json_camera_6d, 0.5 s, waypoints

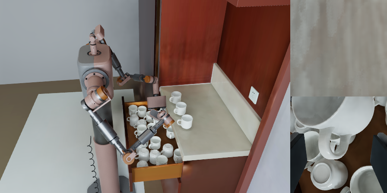R 92 164 1843, -4 20 98, 88 47 -6, 44. L 96 158 1942, 6 99 -14, 96 -10 -27, 77. Camera 1440, 0 -83 -56
{"right": {"position": [0.092, 0.164, 1.843], "rotation": [0.470, -0.861, 0.196, 0.882, 0.468, -0.060], "gripper": 0.044}, "left": {"position": [0.096, 0.158, 1.942], "rotation": [0.284, 0.114, 0.952, 0.957, -0.098, -0.274], "gripper": 0.077}}

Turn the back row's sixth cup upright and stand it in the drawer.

{"right": {"position": [0.091, 0.166, 1.844], "rotation": [0.256, -0.945, 0.203, 0.967, 0.250, -0.055], "gripper": 0.043}, "left": {"position": [0.097, 0.161, 1.947], "rotation": [0.031, 0.135, 0.990, 0.997, -0.077, -0.020], "gripper": 0.045}}
